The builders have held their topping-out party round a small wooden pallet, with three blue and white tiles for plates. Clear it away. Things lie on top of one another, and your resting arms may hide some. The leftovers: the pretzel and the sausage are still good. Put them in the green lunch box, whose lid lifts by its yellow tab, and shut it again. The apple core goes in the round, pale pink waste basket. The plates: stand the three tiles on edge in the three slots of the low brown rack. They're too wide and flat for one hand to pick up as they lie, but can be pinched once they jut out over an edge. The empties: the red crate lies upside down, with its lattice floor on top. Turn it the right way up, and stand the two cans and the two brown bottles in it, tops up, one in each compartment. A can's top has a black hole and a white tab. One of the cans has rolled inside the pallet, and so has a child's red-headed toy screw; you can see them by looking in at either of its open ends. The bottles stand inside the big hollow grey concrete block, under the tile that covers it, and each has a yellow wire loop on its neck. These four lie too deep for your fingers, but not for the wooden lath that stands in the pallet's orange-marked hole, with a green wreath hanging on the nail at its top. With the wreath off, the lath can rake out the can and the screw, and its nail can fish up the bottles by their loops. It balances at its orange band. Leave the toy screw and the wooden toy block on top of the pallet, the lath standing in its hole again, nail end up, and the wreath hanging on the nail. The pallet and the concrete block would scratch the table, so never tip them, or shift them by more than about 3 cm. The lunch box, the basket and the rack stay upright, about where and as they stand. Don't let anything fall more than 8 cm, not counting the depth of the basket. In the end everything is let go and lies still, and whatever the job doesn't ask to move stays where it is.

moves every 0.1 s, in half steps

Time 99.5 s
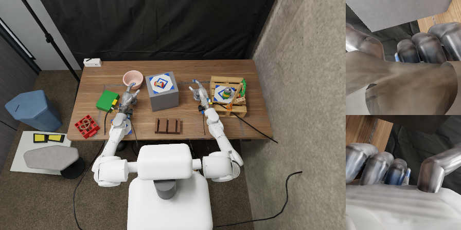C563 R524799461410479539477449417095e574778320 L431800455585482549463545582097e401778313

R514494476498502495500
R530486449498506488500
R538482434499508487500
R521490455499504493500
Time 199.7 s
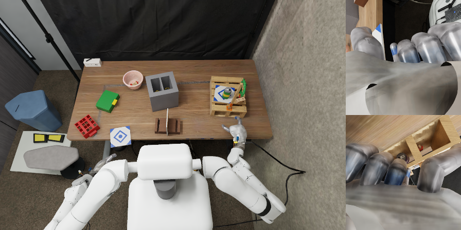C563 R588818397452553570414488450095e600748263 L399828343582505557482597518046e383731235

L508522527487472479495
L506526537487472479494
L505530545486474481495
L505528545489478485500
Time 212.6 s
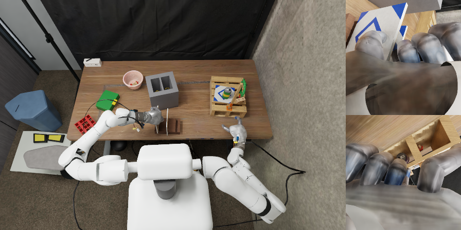C563 R588818397452553570414488450095e600748263 L467800401507571570600491499004e371750314

L501514498
L502514496
L501514498
L501514498
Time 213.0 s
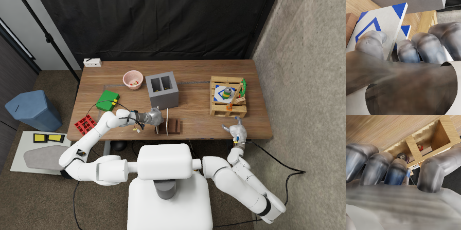C563 R588818397452553570414488450095e600748263 L467803400507571570600491499004e371751314

L503514499
L503516499
L501514498
L501514498
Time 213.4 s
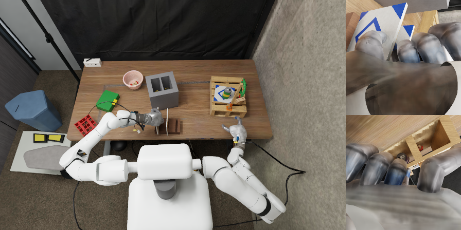C563 R588818397452553570414488450095e600748263 L467805401507571570600491499004e372752313

L501516498
L501514498
L501514498
L503512499
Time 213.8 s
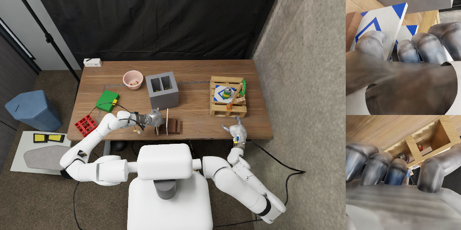C563 R588818397452553570414488450095e600748263 L467808401507571570600491499004e372753313

L501514498
L501514498
L500500500
L500500500
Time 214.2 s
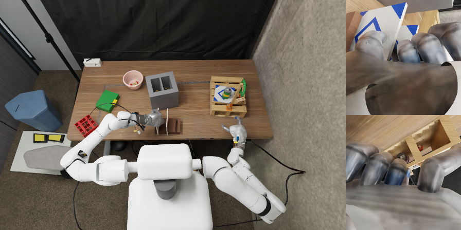C563 R588818397452553570414488450095e600748263 L467808401508571570600490499004e372753313

L498500499
hold
hold
L501500498500500500525
L501500498500500500525
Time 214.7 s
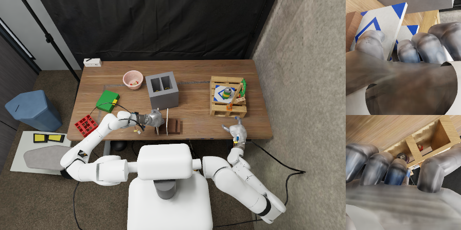C563 R588818397452553570414488450095e600748263 L467808401507571570600490499009e372753313

L501500498500500500515
hold
hold
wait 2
L497470501
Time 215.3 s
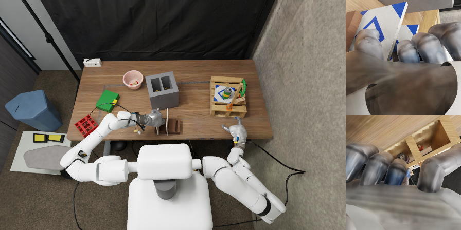C563 R588818397452553570414488450095e600748263 L468807400508572569600490499024e372752313

L497438501
L481434505504498502500
L465448505506494502500
L443486496503490503506
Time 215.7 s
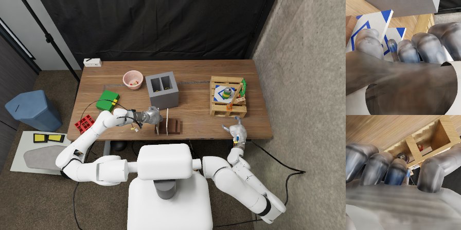C563 R588818397452553570414488450095e600748263 L464797400506570571599490502025e369747311

L431512489501488503506
L424526484498486504500
L452522485498492504500
L452522485498492504506
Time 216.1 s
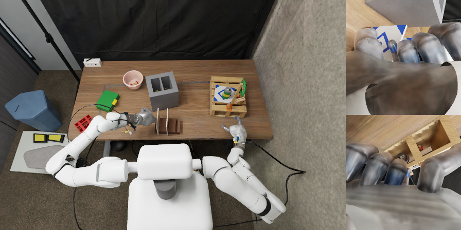C563 R588818397452553570414488450095e600748263 L452799399499570571599491509031e364740302

L441520486501490503506e491486449
L426526485500486504500e496492438
L452524486497490501500
L454522485497490501505
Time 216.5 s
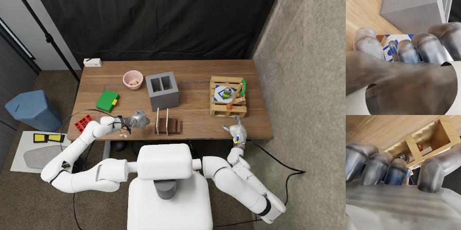C563 R588818397452553570414488450095e600748263 L442802397493569572598493516035e363738293

L438520487499488502505e504510448
L424528486499486502500e509518437
L453522487498490499500
L453520487498490499505
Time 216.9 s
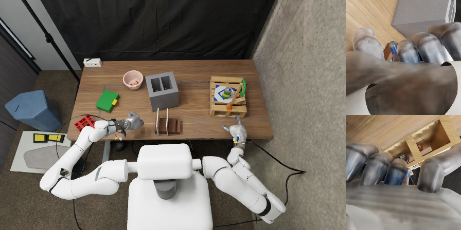C563 R588818397452553570414488450095e600748263 L431806395488569571597494523039e364739285

L440518488500488500505
L424524486499484502500
L451518488499490502500
L453518489499490502505
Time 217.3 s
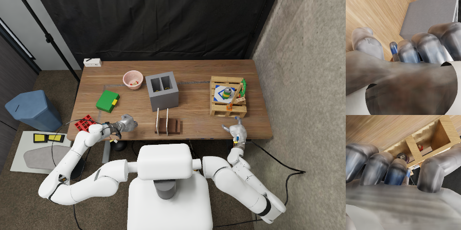C563 R588818397452553570414488450095e600748263 L420808393481568570595495530043e365740278

L439520490500488500505
L426524487499484502500
L451518488499488502500
L453516489500490500506
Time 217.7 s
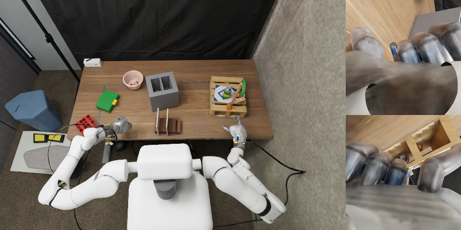C563 R588818397452553570414488450095e600748263 L409812391475568569593496537048e366740272

L439518490502488501506
L423524488501484503500
L453518489499490502500
L453516489499490502505
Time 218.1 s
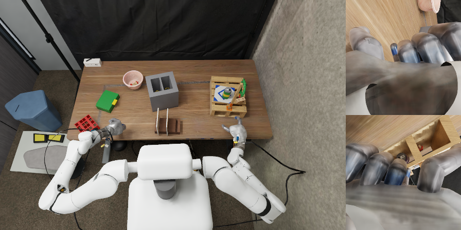C563 R588818397452553570414488450095e600748263 L398815390469567567590497544052e368741267

L439518490500488500505
L423524488499484502500
L450516490499490502500
L452514491502490501505
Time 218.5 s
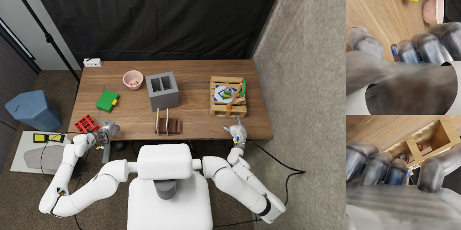C563 R588818397452553570414488450095e600748263 L387818388464567565586498550056e369741264

L439518490502488501505
L422526485499486502500
L450516490499490502500
L450514490501490503505
